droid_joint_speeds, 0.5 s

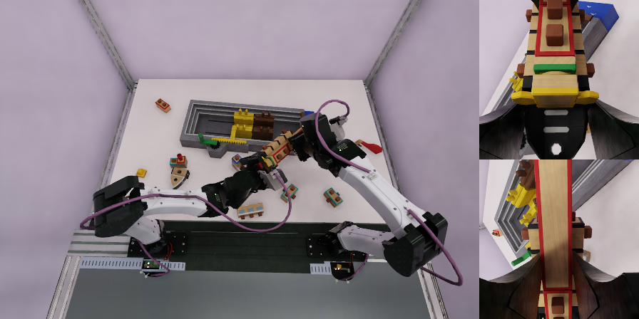R joints 31 68 61 -40 17 81, 296 -149 206, 72 9 -69, -56 -51 -65, 31. L joints -71 84 42 31 -32 34, 236 -49 179, 77 -61 -18, -56 -51 -65, 63. Camera -168 6 935, 48 2 -88, 2 -100 -2

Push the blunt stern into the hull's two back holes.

[0.01, 0.00, 0.00, 0.00, 0.00, 0.00, 1.00, -0.10, -0.21, -0.13, -0.09, -0.09, -0.01, 0.02]
